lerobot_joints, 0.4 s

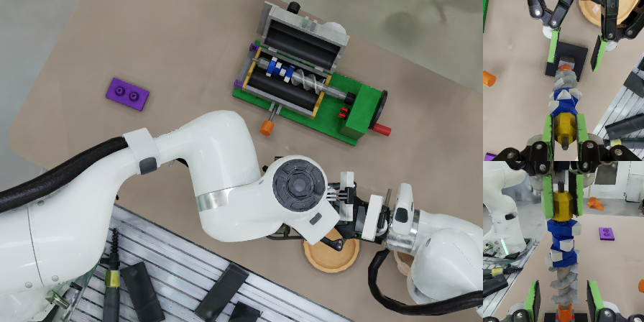R joints 101 -54 -82 -148 44 143 -118, 365 -79 176, -20 96 -17, 98 21 0, 47. L joints -22 0 -29 -104 1 103 14, 355 -25 247, 1 0 -100, -91 -42 -1, 23. Camera 275 16 1325, 10 5 -99, 44 -90 0
{"right_j1.pos": 101.4, "right_j2.pos": -54.0, "right_j3.pos": -81.8, "right_j4.pos": -148.1, "right_j5.pos": 43.7, "right_j6.pos": 142.7, "right_j7.pos": -117.8, "right_grip.pos": 53, "left_j1.pos": -22.1, "left_j2.pos": -0.1, "left_j3.pos": -28.6, "left_j4.pos": -103.5, "left_j5.pos": 0.9, "left_j6.pos": 103.3, "left_j7.pos": 13.8, "left_grip.pos": 26}

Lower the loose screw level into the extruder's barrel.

{"right_j1.pos": 101.4, "right_j2.pos": -54.0, "right_j3.pos": -81.8, "right_j4.pos": -148.1, "right_j5.pos": 43.7, "right_j6.pos": 142.7, "right_j7.pos": -117.8, "right_grip.pos": 53, "left_j1.pos": -22.1, "left_j2.pos": 0.0, "left_j3.pos": -28.6, "left_j4.pos": -103.7, "left_j5.pos": 1.1, "left_j6.pos": 103.7, "left_j7.pos": 51.9, "left_grip.pos": 0}
